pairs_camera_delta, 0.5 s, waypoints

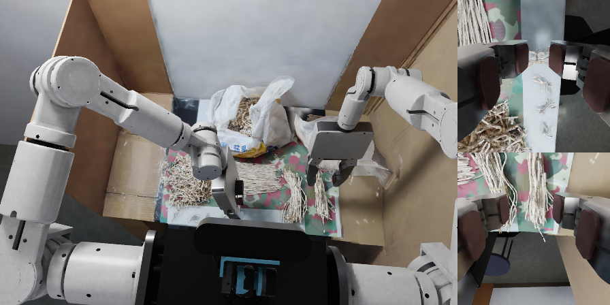R 314 94 1192, 1 58 81, 100 5 -5, 70. L 36 194 1230, 22 54 81, -9 84 -53, 35. Camera 1266, 2 -38 -93

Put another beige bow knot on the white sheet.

R: position x=+0 y=+0 z=+0 rotation rx=+0.0 ry=+0.0 rz=-0.1 grip=-1 | L: position x=+27 y=+31 z=+24 rotation rx=-4.0 ry=+4.0 rz=-2.4 grip=+7
